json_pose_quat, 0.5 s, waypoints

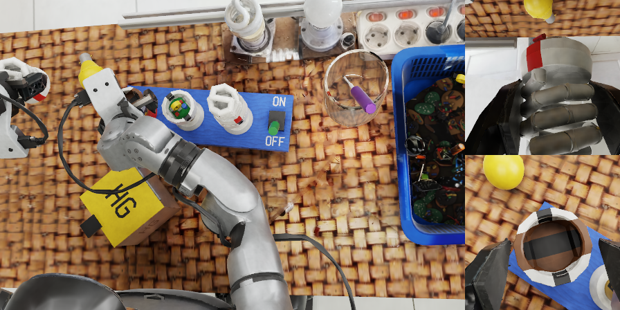R 346 128 86, 55 30 -78, 47 -88 -1, 70. L 352 242 220, 56 5 -83, -5 100 3, 52. Camera 145 -202 853, 15 19 -97, 4 -98 -18
{"right": {"position": [0.346, 0.128, 0.086], "rotation": [0.085, -0.916, -0.226, -0.321], "gripper": 0.070}, "left": {"position": [0.352, 0.242, 0.220], "rotation": [0.291, -0.021, 0.956, 0.022], "gripper": 0.052}}

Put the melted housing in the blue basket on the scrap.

{"right": {"position": [0.350, 0.130, 0.080], "rotation": [0.080, -0.912, -0.231, -0.330], "gripper": 0.046}, "left": {"rotation": [0.289, -0.022, 0.957, 0.017], "gripper": 0.040}}
